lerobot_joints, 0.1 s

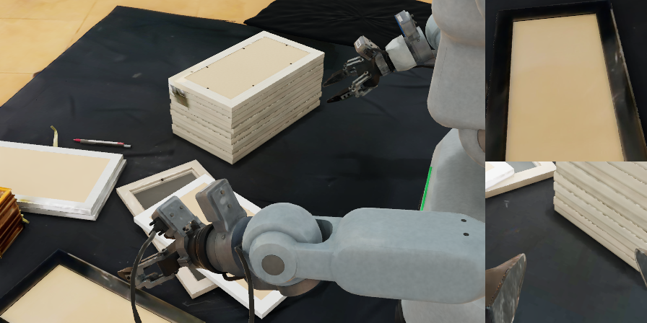R joints -118 48 36 110 22 6 -7, 294 -304 196, 79 28 -54, 40 -91 11, 62. L joints 93 -65 -47 -107 -15 22 22, 432 342 231, 81 -19 -55, -25 -97 -4, 101. Camera 62 885 893, 28 -75 -60, -94 -35 0
{"right_j1.pos": -117.9, "right_j2.pos": 48.2, "right_j3.pos": 36.0, "right_j4.pos": 109.7, "right_j5.pos": 21.9, "right_j6.pos": 5.9, "right_j7.pos": -6.8, "right_grip.pos": 61, "left_j1.pos": 92.8, "left_j2.pos": -64.6, "left_j3.pos": -46.7, "left_j4.pos": -107.1, "left_j5.pos": -15.5, "left_j6.pos": 22.0, "left_j7.pos": 22.5, "left_grip.pos": 100}

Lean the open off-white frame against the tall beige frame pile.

{"right_j1.pos": -113.1, "right_j2.pos": 48.5, "right_j3.pos": 30.4, "right_j4.pos": 104.8, "right_j5.pos": 12.7, "right_j6.pos": 12.2, "right_j7.pos": -6.0, "right_grip.pos": 41, "left_j1.pos": 92.8, "left_j2.pos": -64.6, "left_j3.pos": -46.7, "left_j4.pos": -107.1, "left_j5.pos": -15.5, "left_j6.pos": 22.0, "left_j7.pos": 22.5, "left_grip.pos": 100}
